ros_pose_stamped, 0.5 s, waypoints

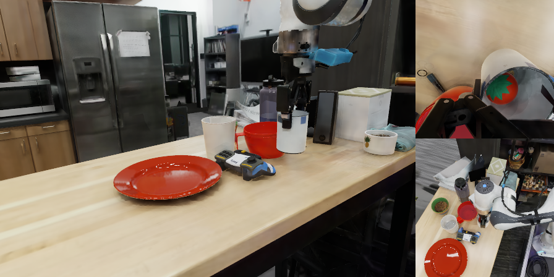R 450 69 122, 1 0 -100, -25 97 -1, 73. Camera 22 621 288, 79 -54 -28, -58 -82 -5
pose: {position: {x: 0.4498, y: 0.0690, z: 0.1216}, orientation: {x: -0.128, y: 0.992, z: -0.003, w: 0.006}}
gripper: {position: 0.0728}

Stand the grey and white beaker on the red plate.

pose: {position: {x: 0.5453, y: 0.2616, z: 0.1641}, orientation: {x: -0.125, y: 0.992, z: 0.001, w: -0.001}}
gripper: {position: 0.0328}
